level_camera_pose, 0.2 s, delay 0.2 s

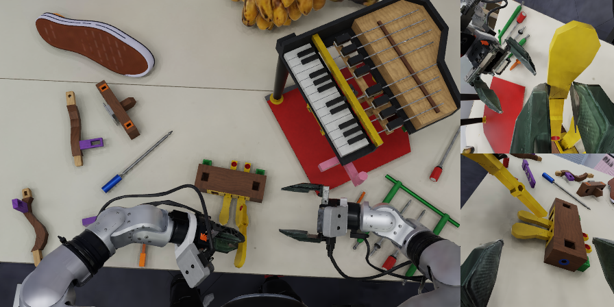R 105 851 165, -96 24 13, 5 -33 94, 74. L 14 828 103, 86 49 -13, -50 77 -40, 17. Camera 933, 0 95 31, 100 0 0
R526713291404524513505467594074 L503707276586549487450577460017

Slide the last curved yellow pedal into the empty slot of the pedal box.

R525721302407533517516494598074 L497711276569572489428565477000
